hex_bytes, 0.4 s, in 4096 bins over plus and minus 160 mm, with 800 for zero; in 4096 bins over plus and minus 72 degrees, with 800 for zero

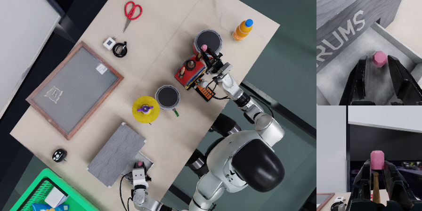R 171 939 301, -59 -53 62, 72 0 69, 18. L -87 1163 -153, -8 65 76, 99 0 11, 29. Camera 1194, 0 100 10, 100 0 0

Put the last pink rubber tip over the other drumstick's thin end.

76E8037AB8027FF800FFF8198007F1809803802FFF
